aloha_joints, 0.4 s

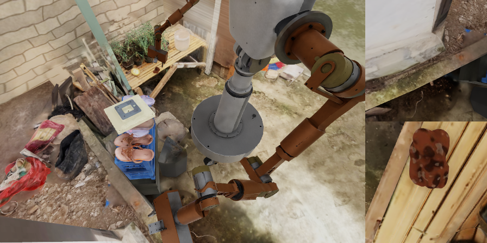R joints 91 -66 -91 -50 42 44 -57, 321 -673 78, 11 -8 -99, 71 -69 14, 84. L joints 52 83 -100 -100 -12 97 -6, 674 527 560, 57 -5 -82, -8 -100 1, 83. Base. Camera 601 584 1300, -19 -47 -86, -93 37 0
[0.910, 1.441, -1.754, -1.751, -0.216, 1.700, -0.096, 0.99, 1.593, -1.157, -1.589, -0.877, 0.734, 0.767, -0.995, 0.99, 0.000, 0.000, 0.000]

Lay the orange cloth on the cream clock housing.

[0.910, 1.441, -1.754, -1.751, -0.216, 1.700, -0.096, 1.00, 1.625, -1.148, -1.616, -0.839, 0.749, 0.768, -1.059, 1.00, 0.000, 0.000, 0.000]
